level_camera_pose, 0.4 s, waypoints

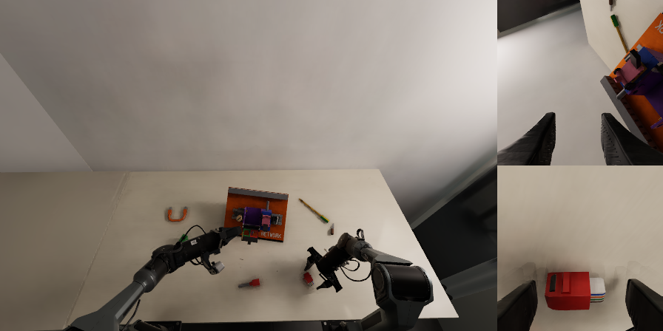R 270 899 242, -37 90 -21, 45 -2 -89, 69. L -28 676 316, 86 20 47, -34 91 23, 36. Camera 926, 2 74 67, 100 -2 0
R567725310463590479545498411069 L493669329586520547466591523036

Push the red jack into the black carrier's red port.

R566727310461590480545499411070
